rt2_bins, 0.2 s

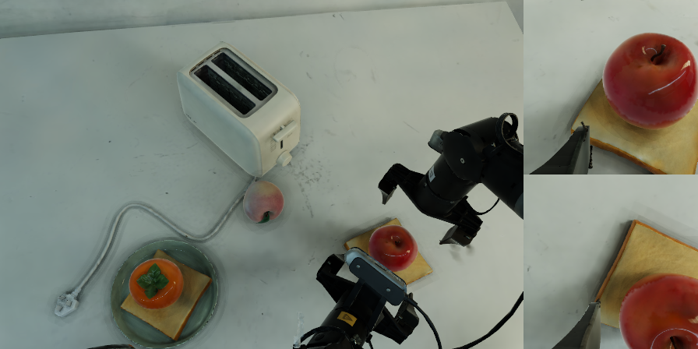R 250 -228 122, 0 0 -100, -72 -69 0, 99. L 163 -148 97, 57 -58 -58, -71 -70 1, 99. Camera 24 47 767, 45 -5 -89, -10 -99 0

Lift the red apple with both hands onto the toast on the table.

0 128 128 128 128 128 128 0 124 132 131 128 128 128 1
